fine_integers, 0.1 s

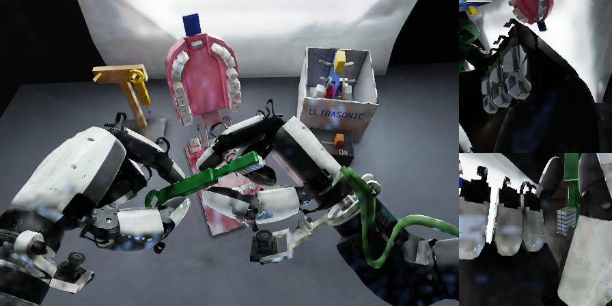R 342 74 217, -28 83 48, -96 -20 -21, 18, tips 39 94 68, 40 51 74, 25 72 4, 39 72 -9, 54 69 -26. L 338 110 198, 23 -94 -23, 96 19 22, 15, tips 32 -89 67, 31 -50 67, 17 -69 6, 32 -69 -7, 46 -70 -20. Camera 180 42 485, 59 3 -81, -1 -100 -5
34161,7415,21692,-10412,5704,14797,1801,3871,9385,6804,4023,5119,7392,2519,7244,420,3947,7226,-864,5440,6876,-2575,33844,10998,19783,13136,13412,-7754,1458,3150,-8874,6681,3080,-4970,6725,1743,-6879,589,3155,-6904,-745,4587,-6970,-2033

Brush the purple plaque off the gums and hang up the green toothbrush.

35285,4885,20244,-10735,5920,14489,2350,3871,9385,6804,4021,5175,7370,2519,7244,420,3946,7226,-864,5441,6876,-2574,34005,11137,19812,13141,13442,-7713,0,3149,-8889,6685,3081,-4960,6729,1742,-6879,589,3153,-6904,-748,4587,-6970,-2034
